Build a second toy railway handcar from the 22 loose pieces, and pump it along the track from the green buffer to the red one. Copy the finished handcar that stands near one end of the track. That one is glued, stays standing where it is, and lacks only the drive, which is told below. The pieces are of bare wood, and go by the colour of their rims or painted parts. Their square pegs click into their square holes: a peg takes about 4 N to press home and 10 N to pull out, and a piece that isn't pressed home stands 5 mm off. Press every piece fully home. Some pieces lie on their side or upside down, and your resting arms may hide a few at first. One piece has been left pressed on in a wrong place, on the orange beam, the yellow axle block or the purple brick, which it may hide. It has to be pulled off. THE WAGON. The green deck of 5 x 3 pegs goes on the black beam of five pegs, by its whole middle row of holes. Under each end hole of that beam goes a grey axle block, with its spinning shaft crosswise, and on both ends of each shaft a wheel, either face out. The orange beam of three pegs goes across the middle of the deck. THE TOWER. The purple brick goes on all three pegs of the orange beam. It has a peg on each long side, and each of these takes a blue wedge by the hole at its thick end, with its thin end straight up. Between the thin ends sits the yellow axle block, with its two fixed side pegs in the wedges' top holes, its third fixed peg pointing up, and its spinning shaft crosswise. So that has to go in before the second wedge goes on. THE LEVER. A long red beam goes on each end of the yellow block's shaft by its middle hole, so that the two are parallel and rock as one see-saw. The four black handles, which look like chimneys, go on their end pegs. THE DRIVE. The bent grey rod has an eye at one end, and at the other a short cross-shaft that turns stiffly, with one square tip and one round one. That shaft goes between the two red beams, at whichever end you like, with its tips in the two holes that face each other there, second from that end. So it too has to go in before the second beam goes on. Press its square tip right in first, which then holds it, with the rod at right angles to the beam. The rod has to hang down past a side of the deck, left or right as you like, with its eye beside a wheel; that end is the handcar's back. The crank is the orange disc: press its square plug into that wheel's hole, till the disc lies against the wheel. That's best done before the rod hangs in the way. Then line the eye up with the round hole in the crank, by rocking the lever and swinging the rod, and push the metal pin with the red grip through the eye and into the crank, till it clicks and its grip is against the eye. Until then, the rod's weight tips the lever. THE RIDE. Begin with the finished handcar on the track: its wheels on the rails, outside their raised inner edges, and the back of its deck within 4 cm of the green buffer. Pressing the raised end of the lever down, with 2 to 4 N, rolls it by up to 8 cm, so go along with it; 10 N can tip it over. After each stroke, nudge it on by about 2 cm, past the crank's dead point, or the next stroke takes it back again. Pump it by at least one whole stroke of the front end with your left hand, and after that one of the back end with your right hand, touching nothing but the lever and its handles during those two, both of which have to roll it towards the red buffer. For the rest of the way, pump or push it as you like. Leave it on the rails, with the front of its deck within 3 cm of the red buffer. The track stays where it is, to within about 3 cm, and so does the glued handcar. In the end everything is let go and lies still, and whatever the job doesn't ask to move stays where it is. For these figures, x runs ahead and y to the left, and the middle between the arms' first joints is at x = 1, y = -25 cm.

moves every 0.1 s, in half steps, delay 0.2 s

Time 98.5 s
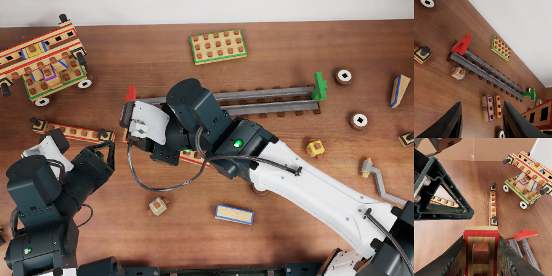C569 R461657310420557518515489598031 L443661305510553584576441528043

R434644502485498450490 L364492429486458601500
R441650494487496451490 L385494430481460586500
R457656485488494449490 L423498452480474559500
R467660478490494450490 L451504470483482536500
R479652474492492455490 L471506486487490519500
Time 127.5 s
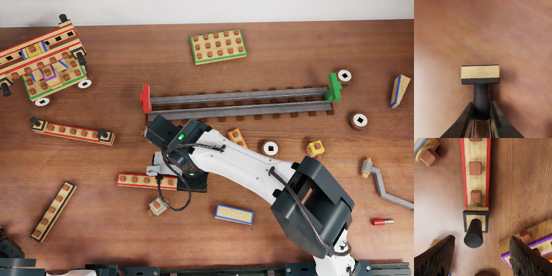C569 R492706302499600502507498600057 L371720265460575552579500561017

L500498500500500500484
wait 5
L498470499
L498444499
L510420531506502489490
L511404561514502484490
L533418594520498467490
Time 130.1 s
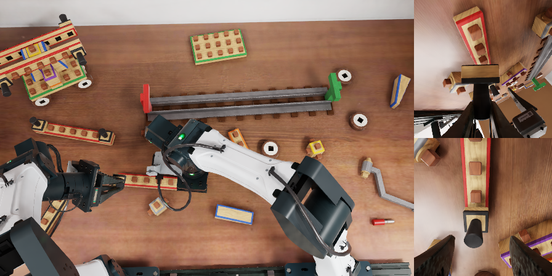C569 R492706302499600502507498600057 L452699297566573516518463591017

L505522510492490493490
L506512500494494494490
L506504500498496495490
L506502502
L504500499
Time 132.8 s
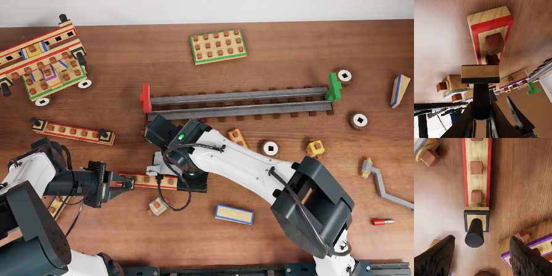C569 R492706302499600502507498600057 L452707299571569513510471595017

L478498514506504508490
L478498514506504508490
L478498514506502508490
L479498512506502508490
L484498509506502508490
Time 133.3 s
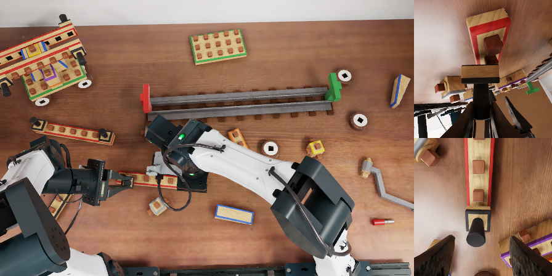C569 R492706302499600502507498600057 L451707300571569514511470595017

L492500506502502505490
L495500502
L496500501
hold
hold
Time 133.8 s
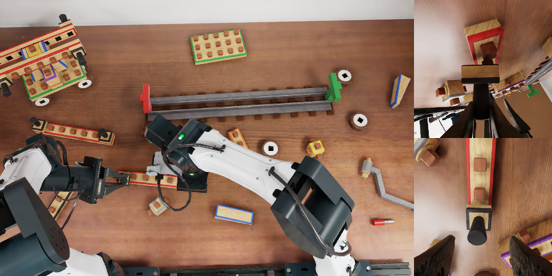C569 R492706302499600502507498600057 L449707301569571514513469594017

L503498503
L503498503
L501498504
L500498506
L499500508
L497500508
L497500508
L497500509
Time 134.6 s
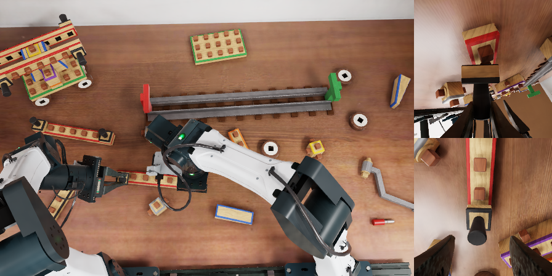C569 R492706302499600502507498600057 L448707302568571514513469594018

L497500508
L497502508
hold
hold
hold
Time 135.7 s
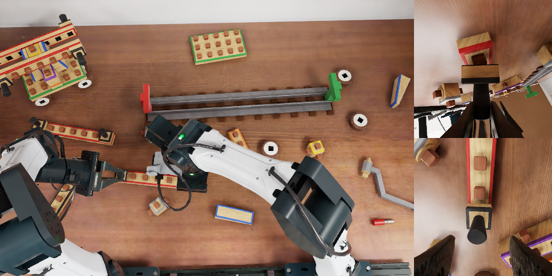C569 R492706302499600502507498600057 L446707305572569509512475596017

L494506504482502485490
L494506504482502485490
L495508502480502485490
L495508502482502485490
L495510502482502485490
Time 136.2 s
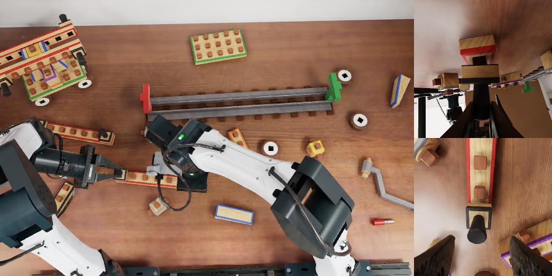C569 R492706302499600502507498600057 L445707306580560499510489599017

L491520495482506492490
L489528488486508497490
L489532483489512502490
L489530483490512505490
L488532479492512510490
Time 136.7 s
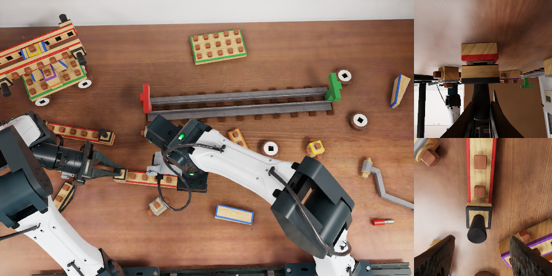C569 R492706302499600502507498600057 L444709307584553493510498599017

L488536475495514515490
L485538469494516517490
L484542467495518520490
L483548464494518523490
L483548464494518523490
L483546462495518521490
L483546464493520521490
L483546464493520521490
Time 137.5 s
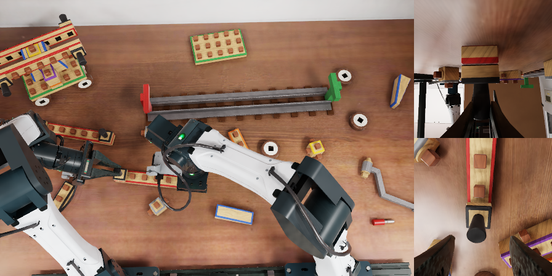C569 R492706302499600502507498600057 L444709307585553492510498599017

L483546464493520521490
L483546464493520521490
L483546464493520521490
L483546464493520521490
L483546464493520521490
L492530474495512513490
L501516484498506506490
L505510487499504502490
L507504492500500500490
L507504492
L508506490
L508506490
L508506490
L508506490
L506506489
L506506489
L508506490
L506506489
L506504489
L506506489
R500500500500500500527 L506506489499504502528
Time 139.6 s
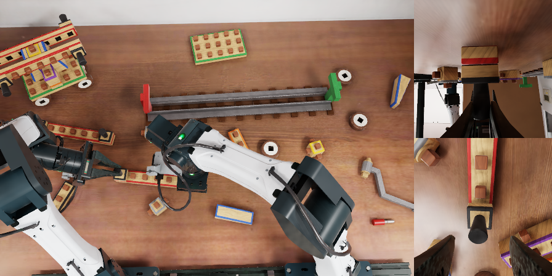C569 R492706302499600502507498600057 L444709307585552494509498600017

R500500500500500500527 L506504489499504502528
R500500500500500500513 L506504489497504501520
L506498487
L503496492
L501494496
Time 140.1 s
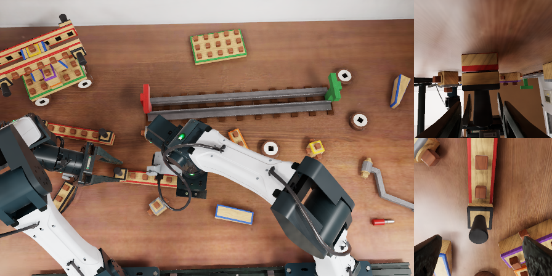C569 R492706302499600502507498600084 L444711307584554494510497599043

R526492509500518500500 L485484499
R555482517500534500500 L468476501
R604464517498562499500 L449470512
R641446520499586502500 L432470519509498505500
R662438508501604503500 L450484515507500505500
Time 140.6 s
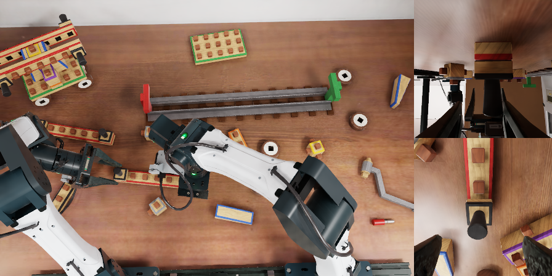C569 R498706303501600501518499598084 L442707305585552491511501599043

R665442494503612503500 L471498509505502504500
R667460476499618502500 L487506506
R666474469499622502500 L489506507
R658488460497624501500 L491506507
R649496455497624501500 L490504509
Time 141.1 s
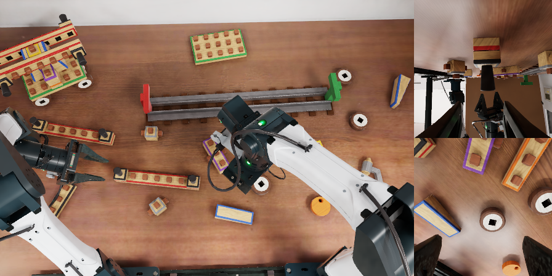C569 R532694302500600501578499563084 L437704306584554492511498599043

R636508450497624501500 L494506506
R626516449497624501500 L494504504
R612528446497622501500 L497502501
R602538444496618501500
R579558449496598501500
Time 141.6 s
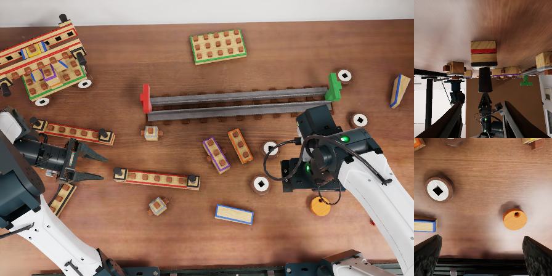C569 R560694294501600501599499487084 L436705307584554492511498599043

R557572463497578501500
R532572475497548501500
R515566480496528501500
R507542486496514501500
R506528483494510500500
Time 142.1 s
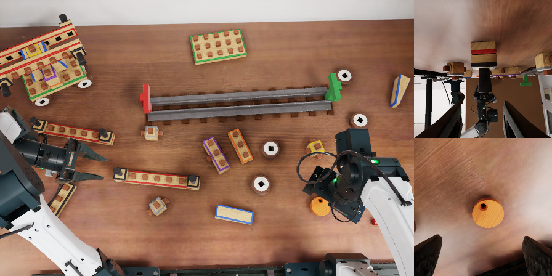C569 R571705289501600501583500445084 L435705307584554492511498599043

R505518487496508501500
R504516489496506501500
R504514489496506501500
R504514489496506501500
R503512491
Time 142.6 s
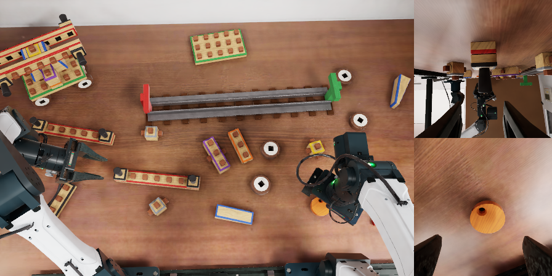C569 R571707288501600500582499443084 L435705307584554492511498599043

R502508494
R501504496
hold
hold
hold
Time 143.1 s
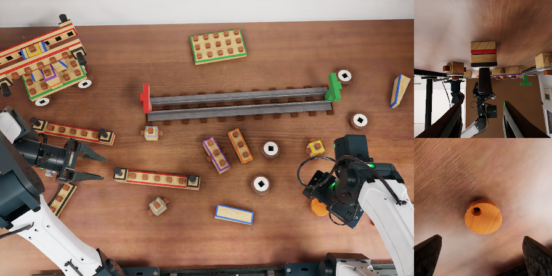C569 R572709287501600498581498441084 L435705307584554492511498599043

hold
R501514503500494500500
R505528504501488498500
R503524499498488499500
R502522494498488499500
R503522499500490500500
R503524499498492499500
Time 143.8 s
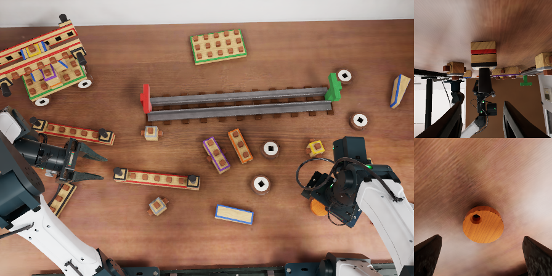C569 R572713288501600499582499443084 L435705307584554492511498599043

R501518496496494499500
R501514498498494499500
R501514498
R501516498
R501514496
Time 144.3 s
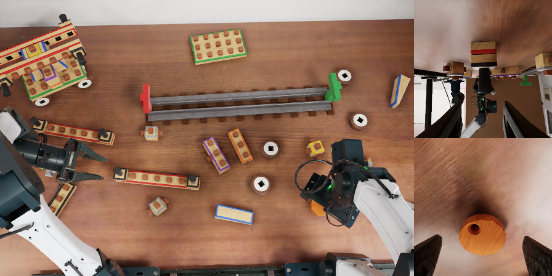C569 R572717288501600499583499445084 L435705307584554492511498599043

R501514498
R501508498
R501504498
hold
hold
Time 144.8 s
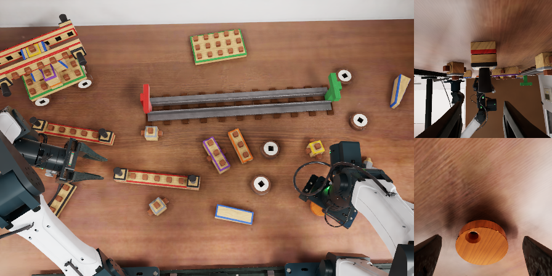C569 R572719288501600499583499445084 L435705307584554492511498599043

R501500498498496499460
R501500498498496499460
R500500500500498500460
R500500500500500500460
R500500500500500500460
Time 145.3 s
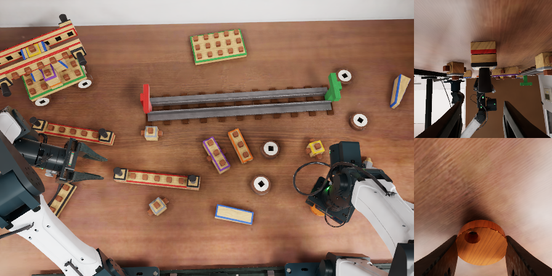C569 R572719287501600499584498446047 L435705307584554492511498599043

R500500500500500500460
hold
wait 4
R500472500
R500446500
R474410519499484496490
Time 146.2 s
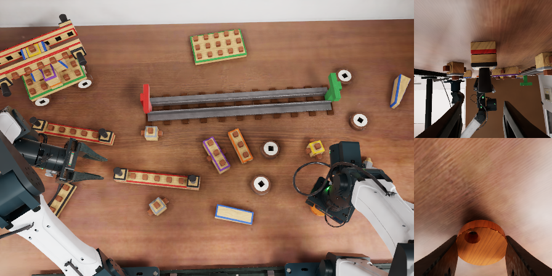C569 R572719286501600497584498446047 L435705307584554492511498599043

R450384552506470494490
R405400560505448487490
R376426552498436480490
R363464529496434475490
R366482515499438472490
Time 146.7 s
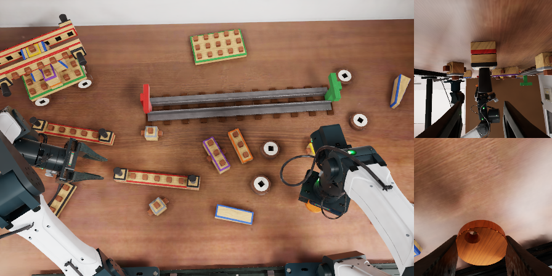C569 R559702288508599489596489474047 L435705307584554492511498599043

R394504501504452476490
R418522497507464481490
R459532503508482488490
R482532511510494495490
R498518512510500497490
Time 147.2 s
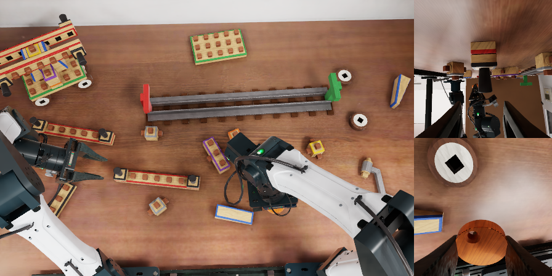C569 R539706286527596490596474512047 L435705307584554492511498599043

R504510499504500495490
R504504499
hold
hold
R499508521
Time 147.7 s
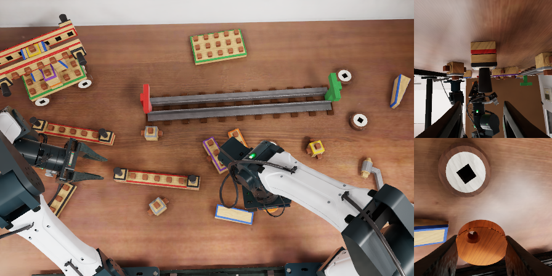C569 R538708288526596493596474511047 L435705307584554492511498599043

R499514540503498499490
R497514550
R495506557
R489500556505496504490
R489498551505496504490
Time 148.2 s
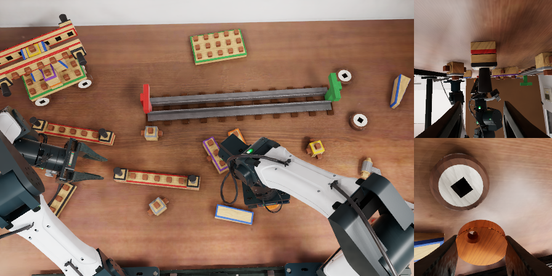C569 R539712292529595492595472511047 L435705307584554492511498599043

R491496545506496502490
R491494544508496503490
R491494539507496505490
R492494535505498504490
R488494530
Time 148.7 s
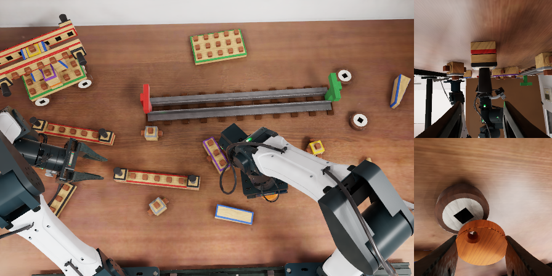C569 R539713297529595493595472512047 L435705307584554492511498599043

R483494526505498504490
R481494525505498504490
R478496522505498504490
R476498521505498504490
R476500521505500504490
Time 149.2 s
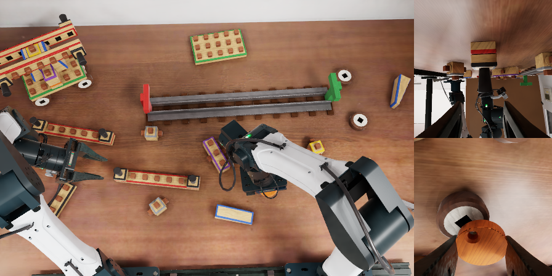C569 R538714298529595493595472512047 L435705307584554492511498599043

R476500521505500504490
R476500519505500504490
R476500519507500505490
R476500519507500505490
R478500520506500506490
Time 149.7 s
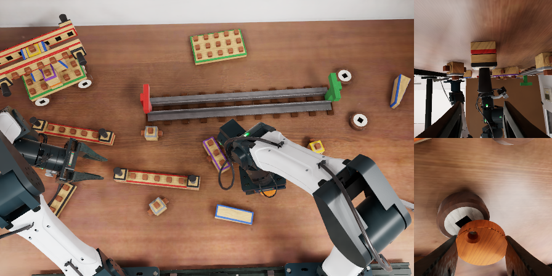C569 R538714299530595492595471513047 L435705307584554492511498599043

R478500520506500506490
R476500519506500506490
R476500519506500506490
R471502522506500506490
R467504527506500506490
R463506527506500506490
R459508528506500506490
R456512529506500508490
R454514528506500508490
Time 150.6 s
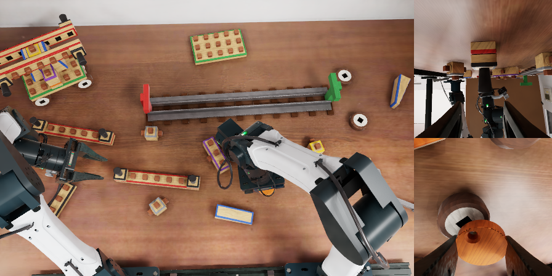C569 R537714300532595492594469513047 L435705307584554492511498599043

R457514527505502510490
R455516527507502511490
R452518528506502513490
R452518528506502513490
R455518525504502512490
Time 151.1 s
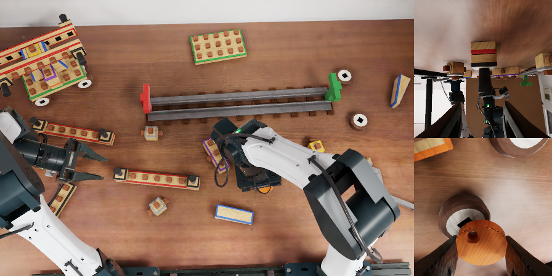C569 R536714301534594493594467513047 L435705307584554492511498599043

R456518523506502513490
R459518522506502513490
R459518522506502513490
R459518522504502514490
R459518522504502514490
